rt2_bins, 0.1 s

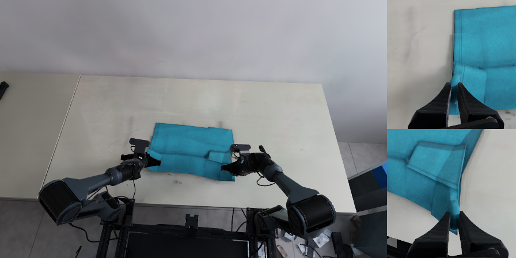R 192 -180 76, 12 24 -96, 13 -97 -22, 12. L 230 216 83, 54 4 -84, -7 -99 -8, 11. Camera -127 -18 1044, 47 3 -88, 7 -100 1

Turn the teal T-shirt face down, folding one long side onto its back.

0 124 129 124 128 128 128 255 124 128 123 128 130 128 255
